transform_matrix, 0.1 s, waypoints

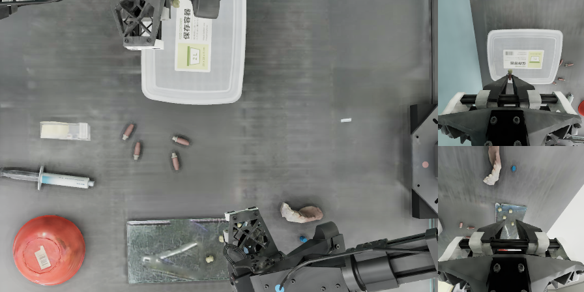R -141 -87 70, -2 2 -100, -99 -17 1, 23. L 228 31 123, 6 -30 -95, -100 2 -7, 7. Camera 16 12 859, 1 -8 -100, 0 -100 8
right matrix: 0.170 -0.985 -0.017 -0.141 -0.985 -0.171 0.023 -0.087 -0.026 0.012 -1.000 0.070; gripper: 0.023
left matrix: -0.036 -0.997 0.065 0.228 -0.953 0.015 -0.303 0.031 0.301 -0.073 -0.951 0.123; gripper: 0.007

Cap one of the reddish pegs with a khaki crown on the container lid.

right matrix: 0.164 -0.986 -0.011 -0.142 -0.986 -0.165 0.011 -0.091 -0.013 0.009 -1.000 0.066; gripper: 0.024
left matrix: -0.038 -0.999 -0.014 0.254 -0.978 0.040 -0.205 0.035 0.206 0.005 -0.979 0.117; gripper: 0.000
